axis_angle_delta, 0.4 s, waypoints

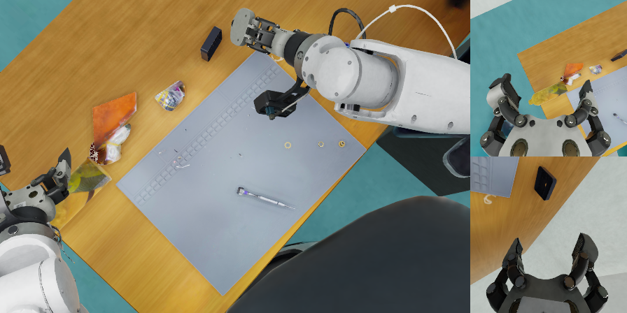R 511 -176 159, 73 21 -65, 33 72 61, 103. L 462 257 229, 80 -9 -59, -12 -99 -2, 121. Camera 211 28 1044, 14 -7 -99, -47 -88 0

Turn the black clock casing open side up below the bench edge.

right position: 2.3 2.8 -2.6; rotation: -0.64 -0.06 0.77 17.9; gripper: 9.3
